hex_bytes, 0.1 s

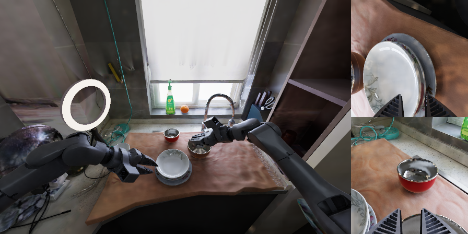R 100 532 571, -62 61 49, 61 -1 79, 26. L -111 544 385, 53 77 36, -62 64 -45, 30. Base. Camera 650, 0 55 84, 100 0 0

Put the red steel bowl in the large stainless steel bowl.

87B8A090577780A8D9BED800800800800800800BF0800800800
